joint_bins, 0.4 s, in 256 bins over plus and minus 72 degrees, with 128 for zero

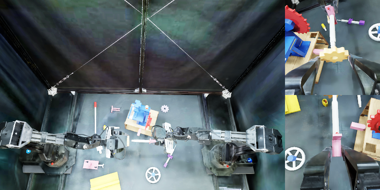R joints -13 -15 41 24 21 -31, 55 -73 165, 0 71 -71, 100 -1 0, 15. L joints 3 -16 54 -36 -12 53, 54 73 166, 16 -87 -47, -95 -1 -30, 51. Camera -214 21 1231, 45 -3 -89, 0 -100 3

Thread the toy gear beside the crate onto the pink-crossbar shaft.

128 128 128 128 128 128 0 130 132 126 149 127 110 173
